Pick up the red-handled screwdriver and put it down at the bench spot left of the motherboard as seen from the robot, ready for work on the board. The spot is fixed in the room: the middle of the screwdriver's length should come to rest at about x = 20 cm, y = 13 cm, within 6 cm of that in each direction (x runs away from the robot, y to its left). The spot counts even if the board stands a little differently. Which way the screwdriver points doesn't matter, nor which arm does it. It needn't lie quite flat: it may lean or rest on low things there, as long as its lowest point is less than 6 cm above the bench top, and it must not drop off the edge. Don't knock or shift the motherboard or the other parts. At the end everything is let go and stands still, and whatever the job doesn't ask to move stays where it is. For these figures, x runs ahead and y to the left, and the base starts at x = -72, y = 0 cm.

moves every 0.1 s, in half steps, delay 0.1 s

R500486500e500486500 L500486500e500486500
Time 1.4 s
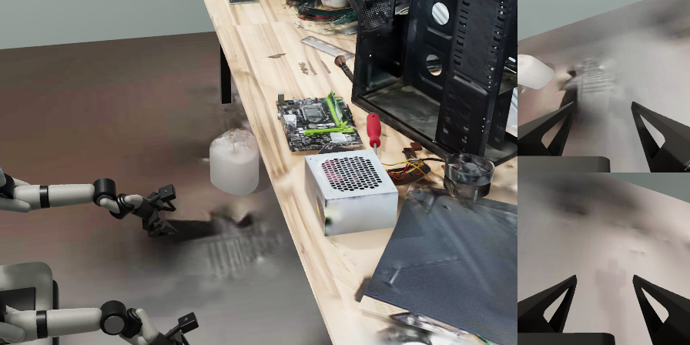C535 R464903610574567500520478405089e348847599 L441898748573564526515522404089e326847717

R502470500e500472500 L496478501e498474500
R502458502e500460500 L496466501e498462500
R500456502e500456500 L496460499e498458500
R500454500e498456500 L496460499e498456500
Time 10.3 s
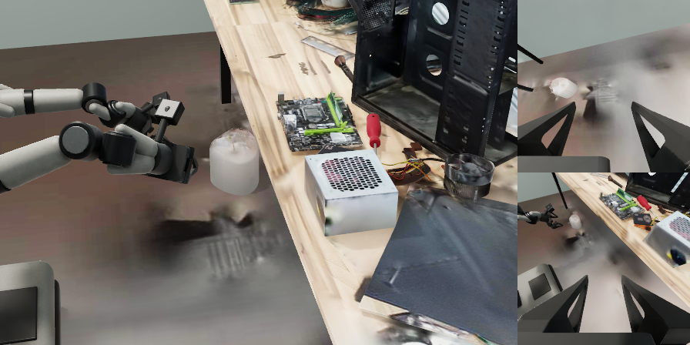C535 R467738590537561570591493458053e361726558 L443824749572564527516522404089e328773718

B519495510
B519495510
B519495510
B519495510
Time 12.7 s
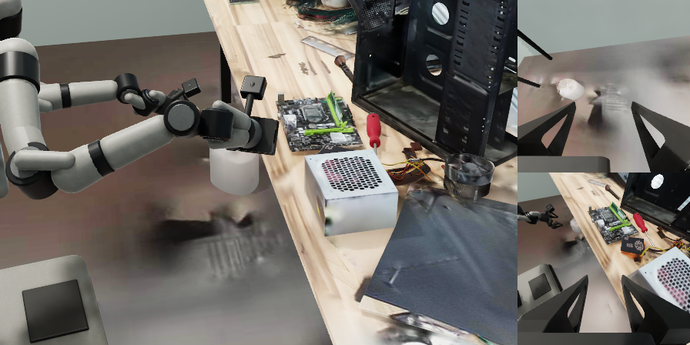C535 R503738612528561574595493470053e402726567 L459824767568564536528522407089e350773722

B519495510
B519495510
B519495510
B518495510
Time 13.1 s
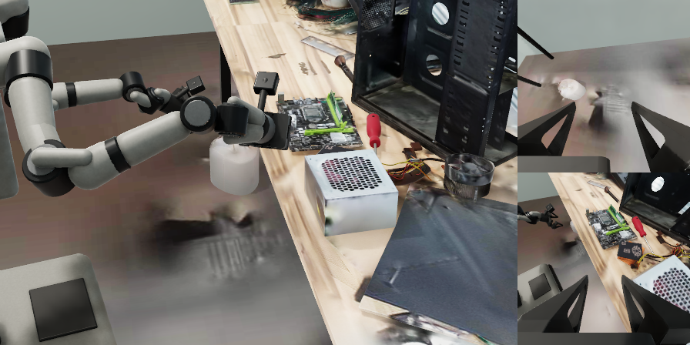C535 R509738616526561574596493472053e409726569 L462824770567564537530522407089e353773723

B518495510
B518495510
B519495510
B519495510
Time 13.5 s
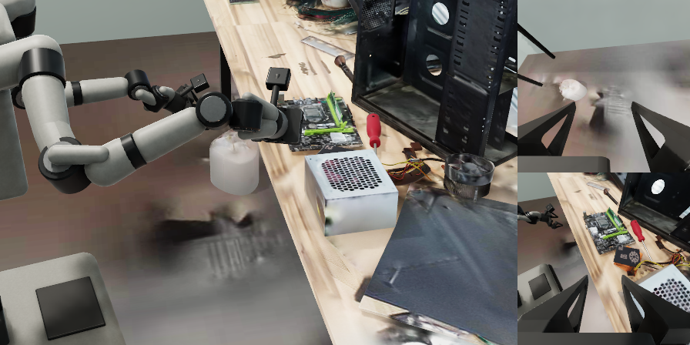C535 R515738621524561575596493474053e416726572 L464824774567564539532522408089e357773724

B519495510
B519495510
B519496510
B519496510
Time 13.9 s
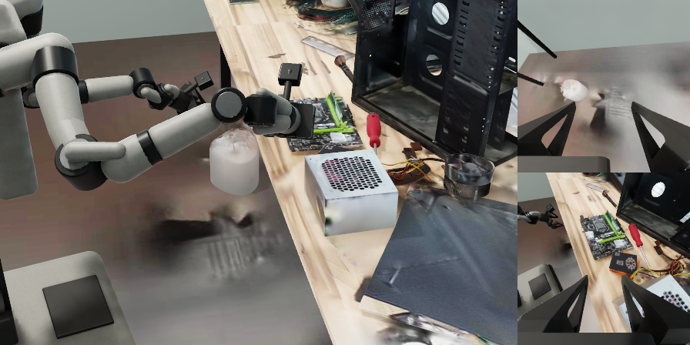C535 R521738625523561575597493476053e422726574 L467824777566564540534522409089e360773725

B519496510
B519496510
B519496510
B519496510
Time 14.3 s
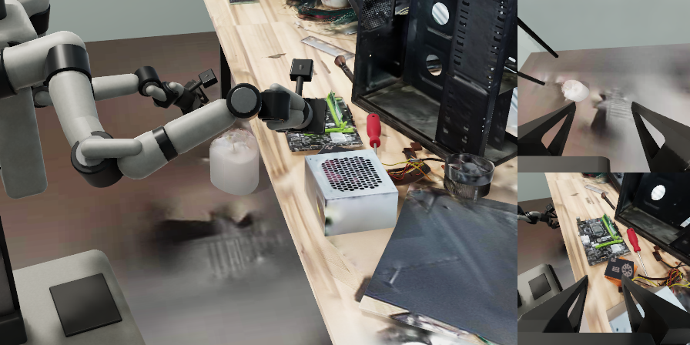C535 R526738630521561576597493478053e429726576 L469824780565564541536522409089e364773726

B519496510
B519496510
B519496510
B519496510
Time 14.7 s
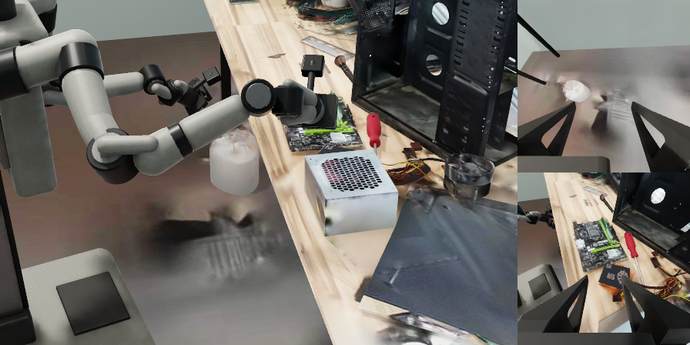C535 R532738634520561576598493480053e436726579 L472824784564564543538522410089e367773727

B519496510
B519497510
B519497510
B519497510
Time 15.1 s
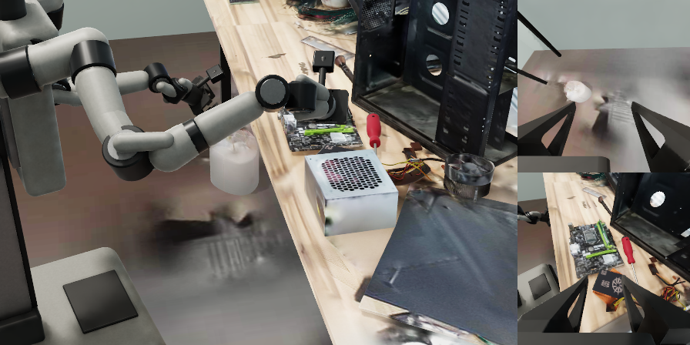C535 R538738639518561577598493483053e443726582 L474824787563564544540522411089e371773728

B519497510
B519497510
B519497510
B519498510
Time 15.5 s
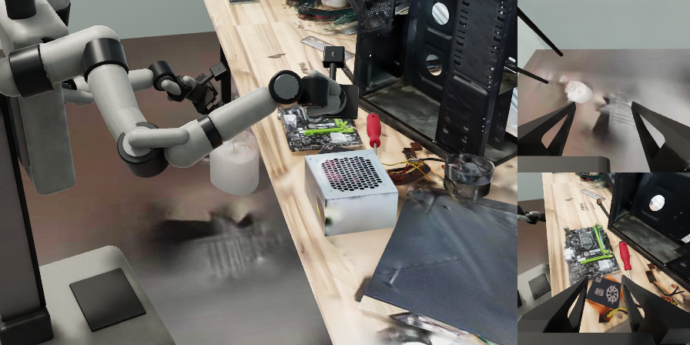C535 R543738644516561577599493485053e450726585 L476824791562564546542522412089e375773729

B519498510
B520498510
B520497510
B520497510
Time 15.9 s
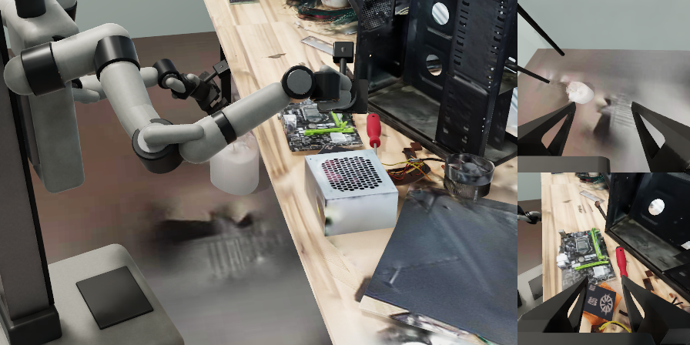C535 R548738649515561577599493487053e455726587 L478824794561564547544522413089e378773731

B520497510
B519497510
B514498507
B509499504
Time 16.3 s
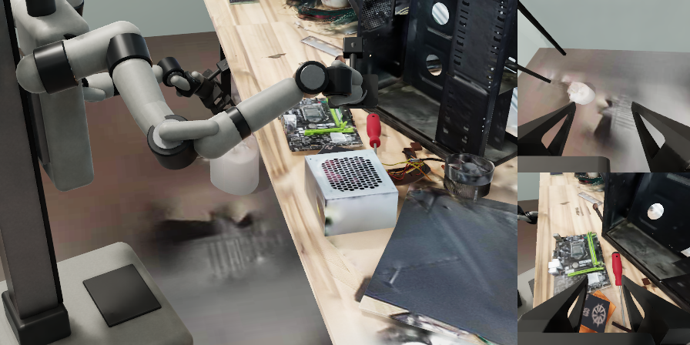C535 R553738654513561578599493489053e461726590 L480824798560564548545522414089e381773732

B505500502
hold
hold
hold
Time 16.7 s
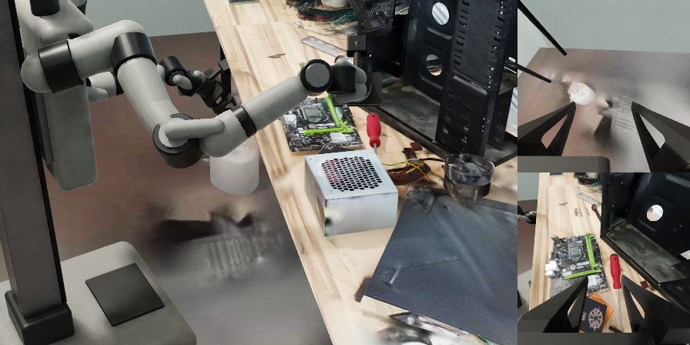C535 R555738655513561578599493489053e464726592 L481824799560564548546522414089e382773733

hold
R516514509499498502500
R530530520496498502500
R546552533493498505500
R551562543492496502500
R543562545493496500500
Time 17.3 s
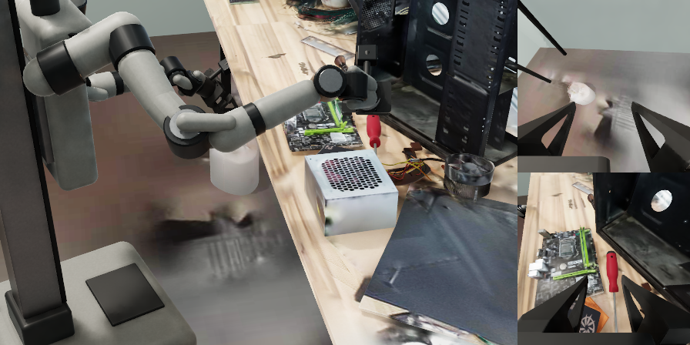C535 R562750660509566574600496491053e469724599 L481824799560564548546522414089e382773733

R531558543496498500500
R519552536497498501500
R512552528
R508540518
